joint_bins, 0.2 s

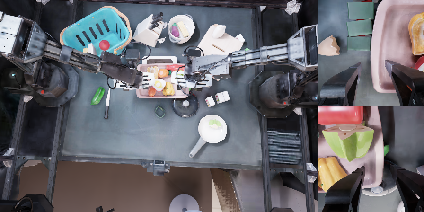R joints -1 10 22 0 57 92, -1 -100 47, 0 0 -100, -4 -100 0, 39. L joints -5 11 23 12 59 -110, 2 112 48, 20 3 -98, 12 -99 -1, 38. Camera -243 5 866, 19 1 -98, 5 -100 0

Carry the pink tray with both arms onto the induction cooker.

128 120 120 128 145 128 162 128 119 121 126 144 132 161
